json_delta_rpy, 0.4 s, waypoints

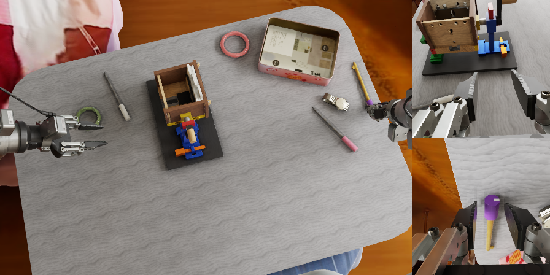R 475 -502 46, 47 0 -88, 3 100 1, 32. L 524 200 200, 0 -82 -57, -100 1 0, 35. Camera 106 63 1254, 31 -9 -95, -26 -97 0

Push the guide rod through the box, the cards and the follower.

{"right": {"position": {"x": 3.7, "y": 0.5, "z": -4.2}, "rotation": {"roll": 0.1, "pitch": -0.2, "yaw": 0.0}, "grip": 0.31}, "left": {"position": {"x": 0.0, "y": 0.1, "z": -0.1}, "rotation": {"roll": -0.1, "pitch": 0.0, "yaw": 0.0}, "grip": 0.34}}
